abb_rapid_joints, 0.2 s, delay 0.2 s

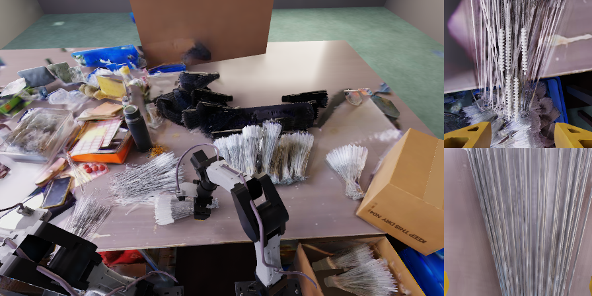R joints 29 109 77 -51 -20 -63, 301 39 54, -6 36 -93, 100 6 -4, 92. L joints 74 101 87 -75 22 82, 149 490 146, 36 -7 -93, -15 -99 2, 40. Camera -119 -34 854, 66 -4 -75, -6 -100 0
T_ROB_R: MoveAbsJ [28.7,109.2,76.6,-50.6,-19.6,-63.0], vmax, fine, tool0;
T_ROB_R: g_MoveTo 92.0;
T_ROB_L: MoveAbsJ [74.1,101.0,87.4,-74.9,21.8,82.3], vmax, fine, tool0;
T_ROB_L: g_MoveTo 40.0;

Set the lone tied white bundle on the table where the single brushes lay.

T_ROB_R: MoveAbsJ [20.2,100.7,85.7,-67.9,-20.2,-71.3], vmax, fine, tool0;
T_ROB_R: g_MoveTo 91.8;
T_ROB_L: g_MoveTo 40.3;
